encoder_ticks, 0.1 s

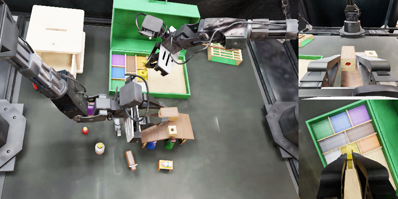R joints -21 20 6 0 34 -1, 195 29 89, 17 45 -87, 93 -36 0, 7. L joints 2 14 54 2 -59 0, 15 9 116, 3 -99 -12, -100 -3 0, 28. Camera -260 191 700, 46 -21 -86, -10 -98 19
1808,2273,2113,2045,2437,2036,7,2076,2203,2658,2076,1376,2048,28

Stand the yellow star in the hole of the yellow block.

1802,2280,2115,2047,2418,2033,0,2074,2204,2661,2075,1376,2050,15
